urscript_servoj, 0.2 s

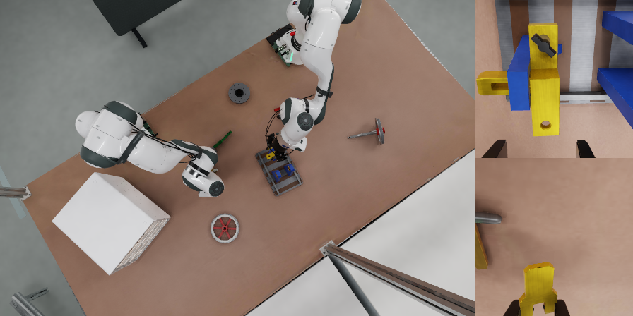R joints 11 11 19 -144 7 125 16, 257 -333 58, -49 -10 -86, 16 -99 2, 25. L joints -42 19 -7 -116 -18 146 -116, 415 17 169, 0 -30 -95, 99 -13 4, 52. Camera 547 -258 1466, -16 9 -98, 56 83 -1
servoj([0.1942, 0.1881, 0.3274, -2.5127, 0.1208, 2.1868, 0.2770]) # right
rq_move(184) # right
servoj([-0.7404, 0.3292, -0.1194, -2.0168, -0.3057, 2.5475, -2.0290]) # left
rq_move(106) # left

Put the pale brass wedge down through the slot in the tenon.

servoj([0.0997, 0.2027, 0.2341, -2.4726, 0.1110, 2.1602, 0.1923]) # right
rq_move(254) # right
rq_move(104) # left
